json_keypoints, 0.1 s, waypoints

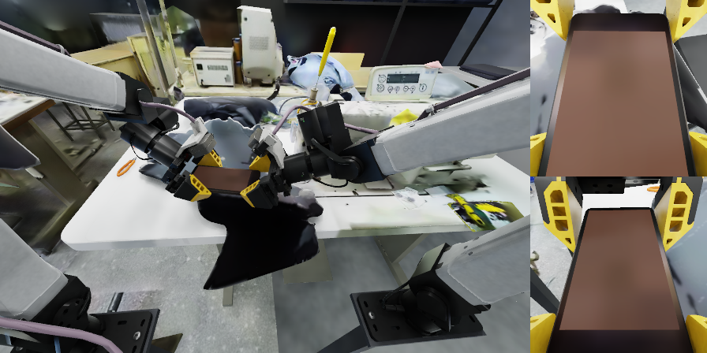R 242 6 131, 19 87 -44, 97 -22 -1, 81. L 260 95 119, -18 -76 -62, -98 20 4, 81. Camera -74 2 428, 74 -7 -67, -7 -100 2
{"right": {"points": [218.3, -98.6, 184.6, 192.5, 17.6, 131.9, 290.7, -4.8, 130.7]}, "left": {"points": [281.6, 186.7, 193.9, 211.1, 105.1, 121.2, 309.6, 85.5, 117.1]}}

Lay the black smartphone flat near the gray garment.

{"right": {"points": [216.7, -98.6, 185.5, 200.6, 15.1, 132.4, 278.9, -2.4, 131.7]}, "left": {"points": [278.4, 186.3, 202.1, 218.9, 102.7, 128.1, 297.4, 86.5, 126.7]}}
